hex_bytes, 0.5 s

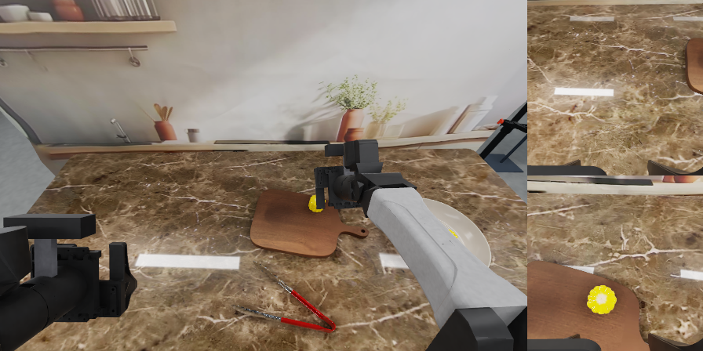R 189 514 385, -4 74 67, 100 -1 6, 74. L -258 421 138, 0 71 70, 100 0 0, 74. Camera 625, 0 73 69, 100 0 0

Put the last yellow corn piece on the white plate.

8117888F68258097DA000800800800800800800008
